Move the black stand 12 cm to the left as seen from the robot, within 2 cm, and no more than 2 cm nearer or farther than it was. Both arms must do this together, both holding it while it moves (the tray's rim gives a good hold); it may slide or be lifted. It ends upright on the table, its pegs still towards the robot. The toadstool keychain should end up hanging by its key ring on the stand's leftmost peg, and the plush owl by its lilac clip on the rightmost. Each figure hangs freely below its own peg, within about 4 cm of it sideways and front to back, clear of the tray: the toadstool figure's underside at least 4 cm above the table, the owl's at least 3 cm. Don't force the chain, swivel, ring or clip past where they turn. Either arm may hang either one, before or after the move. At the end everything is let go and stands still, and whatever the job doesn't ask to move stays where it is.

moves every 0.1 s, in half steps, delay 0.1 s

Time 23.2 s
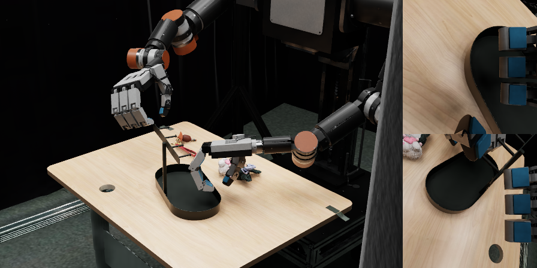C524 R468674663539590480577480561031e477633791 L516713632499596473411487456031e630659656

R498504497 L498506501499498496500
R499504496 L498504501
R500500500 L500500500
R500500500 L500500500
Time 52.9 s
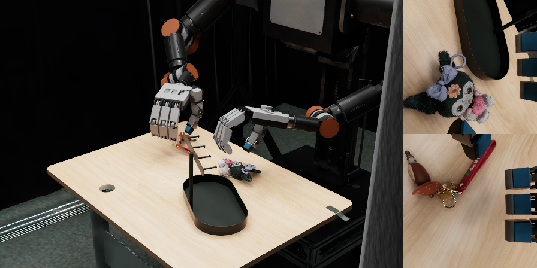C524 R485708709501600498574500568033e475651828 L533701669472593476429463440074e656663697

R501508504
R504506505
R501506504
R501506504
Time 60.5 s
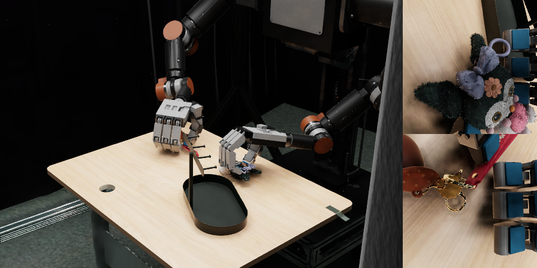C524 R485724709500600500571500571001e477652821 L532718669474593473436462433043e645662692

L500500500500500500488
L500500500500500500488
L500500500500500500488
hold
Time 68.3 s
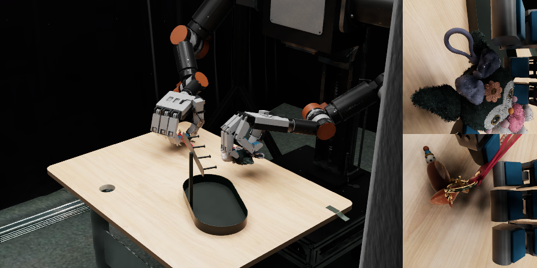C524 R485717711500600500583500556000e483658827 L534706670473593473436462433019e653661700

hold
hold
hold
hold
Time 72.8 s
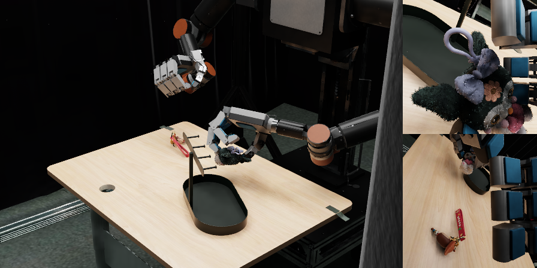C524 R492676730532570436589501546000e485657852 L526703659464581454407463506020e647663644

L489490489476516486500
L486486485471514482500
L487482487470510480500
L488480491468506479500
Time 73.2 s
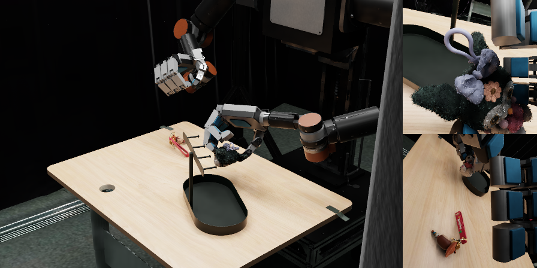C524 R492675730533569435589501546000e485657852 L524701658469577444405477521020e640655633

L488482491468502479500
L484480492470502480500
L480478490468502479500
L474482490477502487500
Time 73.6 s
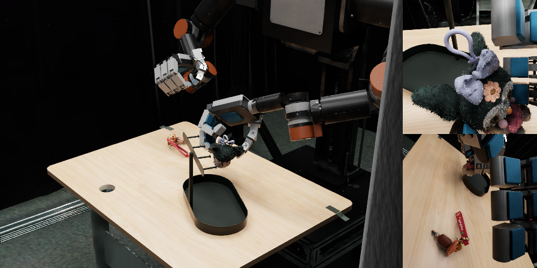C524 R492675730533569435589501546000e485657852 L522698657482568429403499524020e628638623

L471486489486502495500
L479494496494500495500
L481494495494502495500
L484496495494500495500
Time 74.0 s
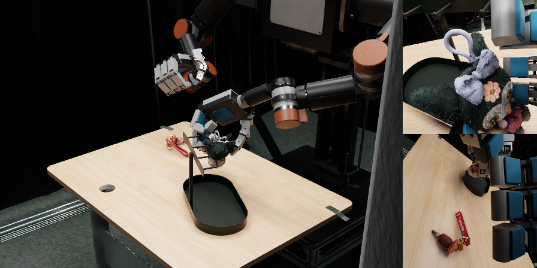C524 R492675730533569435589501546000e485657852 L517696655485562423403507525020e618629625

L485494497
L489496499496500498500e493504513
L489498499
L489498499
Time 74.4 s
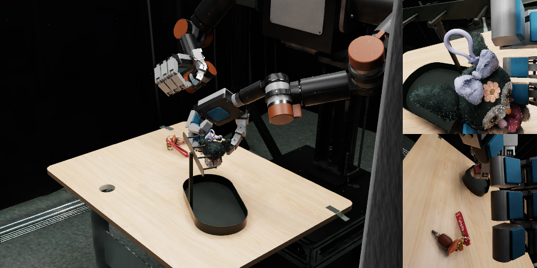C524 R492675730533569435589501546000e485657852 L514695654486559420404510524020e615627629

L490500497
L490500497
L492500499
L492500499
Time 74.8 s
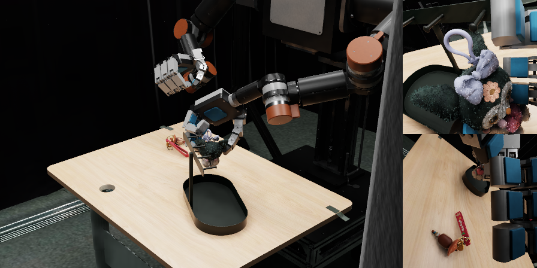C524 R492675730533569435589501546000e485657852 L512695653486559420404510524020e613627631

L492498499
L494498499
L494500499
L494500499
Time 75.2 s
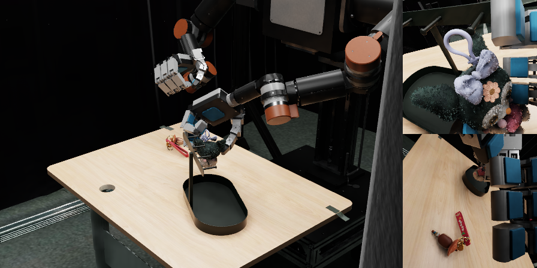C524 R492675730533569435589501546000e485657852 L510695653486559421404510524020e612627633

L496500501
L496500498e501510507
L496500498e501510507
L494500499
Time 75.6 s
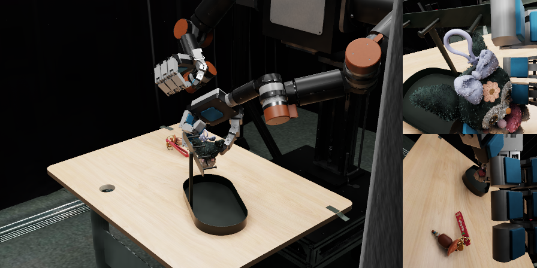C524 R492675730533569435589501546000e485657852 L509695653486559420404511524019e612628634

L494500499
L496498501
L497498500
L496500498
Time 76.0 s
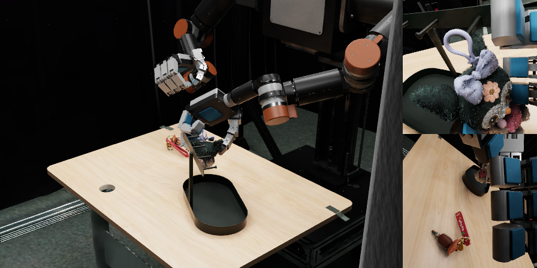C524 R492675730533569435589501546000e485657852 L508695653486559421404511524019e611628636

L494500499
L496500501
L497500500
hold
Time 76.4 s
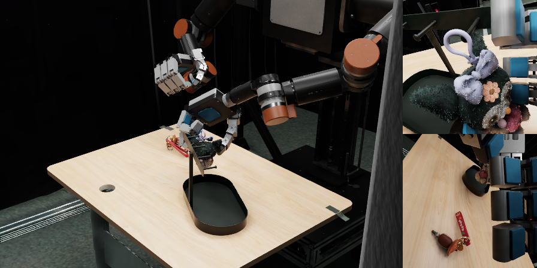C524 R492675730533569435589501546000e485657852 L507695653486559421404510524019e611628637

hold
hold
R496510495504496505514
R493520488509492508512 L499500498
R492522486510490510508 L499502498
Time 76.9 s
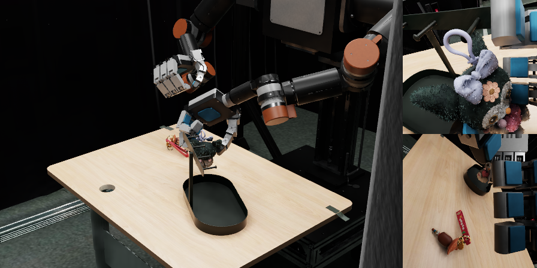C524 R492676729533571438588502548006e484657852 L507695652486559421404510524019e610628637

R492522486510492510500 L499502498
R493514491508494507500
R493514491508494507513 L499502498
R491520489510492510513 L496502498
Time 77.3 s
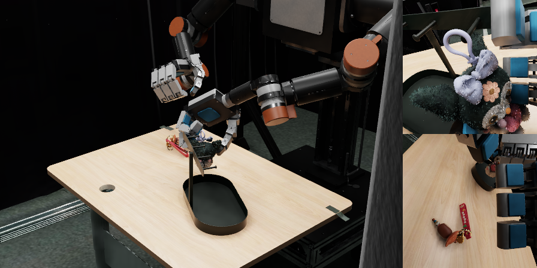C524 R490681727532577445585503553013e480654850 L507695652486559421404510524019e610628637

R492522486510492510507 L497502500
R491522485510492510500 L499502498
R494514489506494508500
R493514491506494508513 L499502498
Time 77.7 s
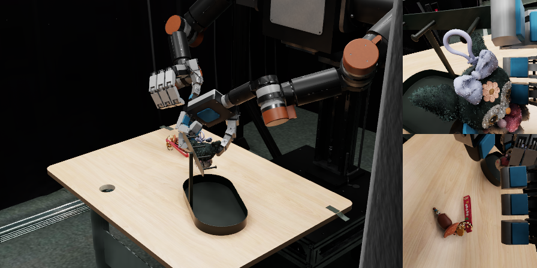C524 R488685724529583452581505558021e477652847 L507695652486559421404510524019e610628638

R493520488509492508513 L497502500
R492520486510490510507 L497502500
R492520486510490510500 L498504497
R491514489508494507500 L499502498e502510506
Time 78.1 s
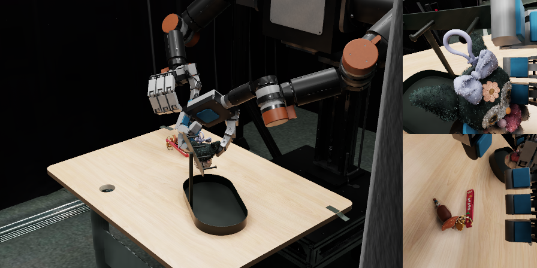C524 R487689721527588460577506564033e474650845 L506696652486559420404510524019e610628638

R493514491508494507500
R493520488509492508500
R491522485510492510500
R491520485510492510500
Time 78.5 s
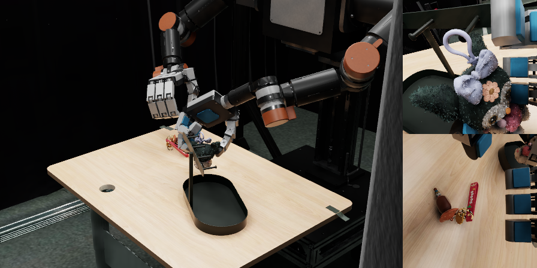C524 R485694719523592468573506568033e471648841 L506696652486559421404511524019e610629639

R494514489508494507500
R494514489508494507500
R493520488509492508500
R492520486510490510500
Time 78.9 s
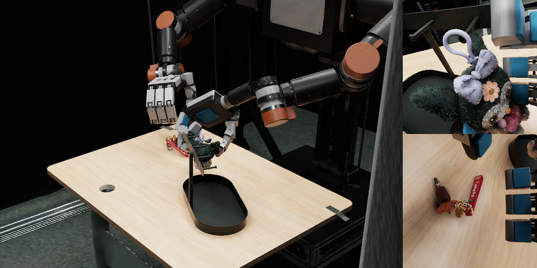C524 R484697716519595475569505572033e468646837 L506696652486559421404510524019e610629639

R492520486510490510500
R494514489506494508500
R494514489506496508500
R494518489508494507500
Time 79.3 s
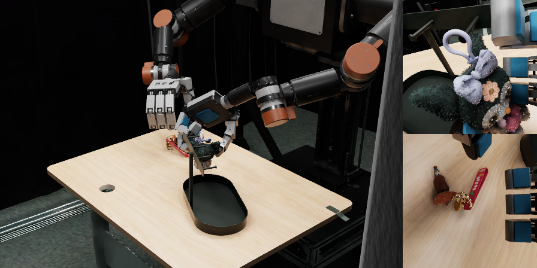C524 R482701714514597482564504577033e466643832 L506696652486559421404510524019e610629639

R494516489508492507500
R494514489508494507500
R494512489508496507500
R495510491505494506500
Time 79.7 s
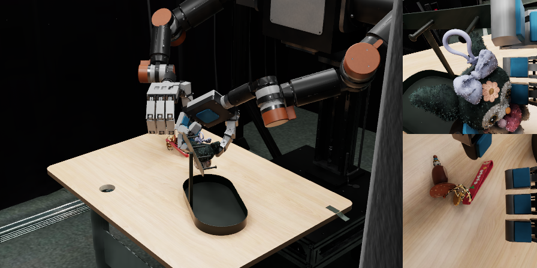C524 R481705712510599489560503580033e465641828 L506696652486559421404510524019e610629639

R498508494504496505500
R496508495504498505500
R498508494504496502500
R498508494504496502500
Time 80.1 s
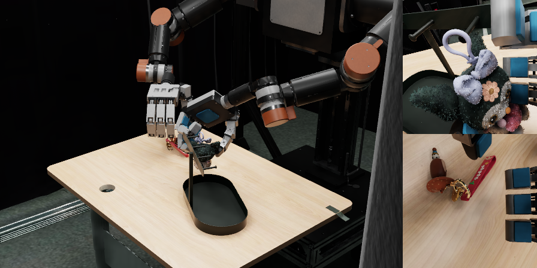C524 R480707710507599492558502581033e464640825 L506696652486559421404510524019e610629639

R496508495504496505500
R496508495
R496506495502498503500e505504496
R499504496e504506499
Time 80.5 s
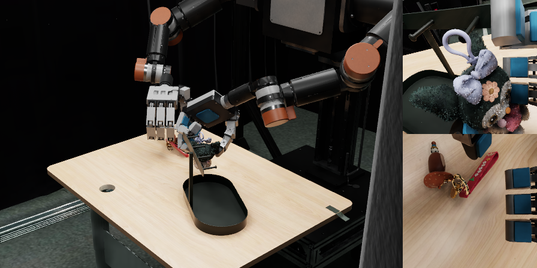C524 R480709709505600495556501583033e464639822 L506696652486559421404510524019e610629639

R500504497501498502500
R499506498504498502500
R498504497
R499502496501498502500 Le502510503
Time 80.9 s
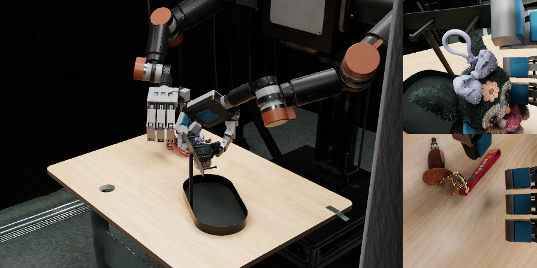C524 R479710708504600497555500584033e464639821 L506696652486559421404510524019e610629639

R499504498 Le504510505
R499504498501498502500
R499504498
R499504498502498503500e506506501
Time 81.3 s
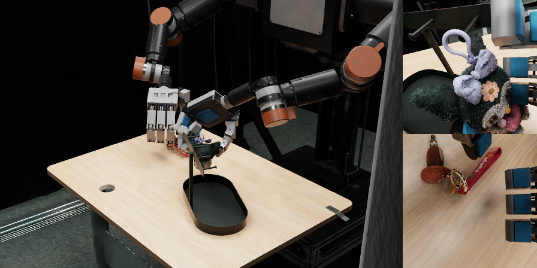C524 R479710708503600498554500584033e464639820 L506696652486559421404510524019e610630640

R499504498
R499502496
R499504496501498502500
R500504497
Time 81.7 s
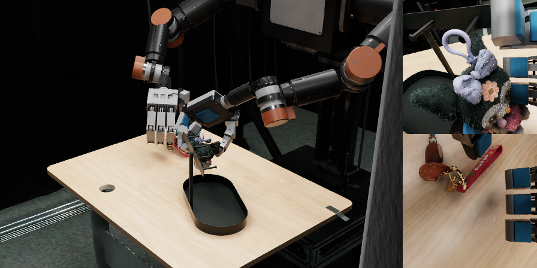C524 R479711707501600499553500585033e465639819 L506696652486559421404510524019e610630640

hold
hold
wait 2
R496508501501510502500 L496502498
R494514502503520500500 L492504499
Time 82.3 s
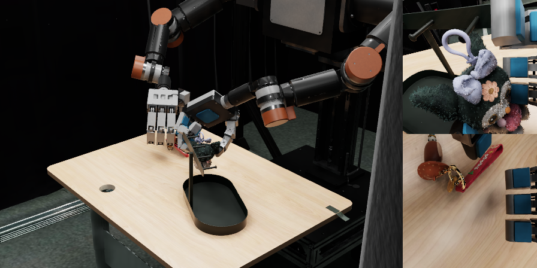C524 R478712707500600500554500584033e465640819 L506696651486559420404510524019e610630640

R501512502500514497500 L494502502
R503510500499510498500 L494500499
R498512501500512500500 L492500496
R501512502500510497500 L493500498
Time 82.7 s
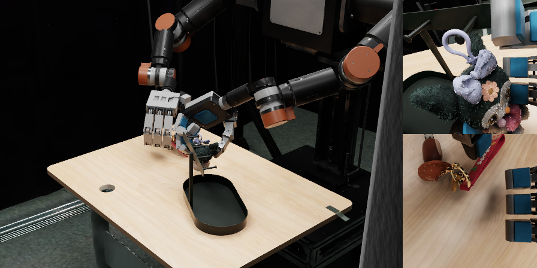C524 R478714707500600500563500578033e469645822 L505697651486559420404511524019e608629642

R500510500 L494500499
R500510500 L493502498
R500510500500502500500 L493502498
R500508500 L493500498
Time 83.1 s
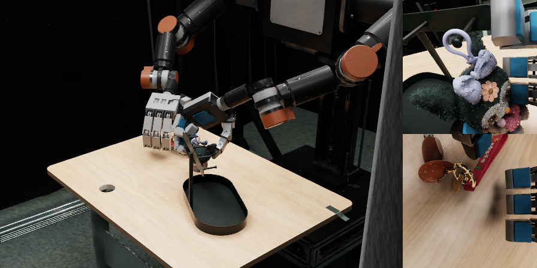C524 R477717707501600500565499576033e472647822 L503697651486559420404511524019e607628644

R500508500 L493498498
R500508500 L493498501
R500506500 L494500499
L496500498
